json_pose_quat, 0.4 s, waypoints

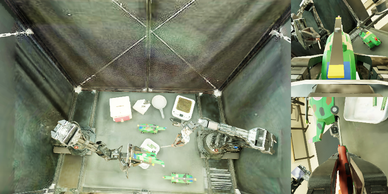R -43 -175 220, -54 65 -54, 57 -19 -80, 14. L -111 8 180, -2 -99 -11, -76 9 -64, 52. Camera -216 -3 1244, 43 1 -90, 3 -100 0
{"right": {"position": [-0.043, -0.175, 0.220], "rotation": [0.472, -0.767, -0.426, 0.088], "gripper": 0.014}, "left": {"position": [-0.111, 0.008, 0.180], "rotation": [0.288, 0.307, -0.679, 0.602], "gripper": 0.052}}

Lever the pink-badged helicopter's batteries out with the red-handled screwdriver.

{"right": {"position": [-0.004, -0.123, 0.214], "rotation": [0.432, -0.801, -0.415, 0.005], "gripper": 0.000}, "left": {"position": [-0.143, 0.063, 0.150], "rotation": [0.329, 0.364, -0.686, 0.538], "gripper": 0.011}}
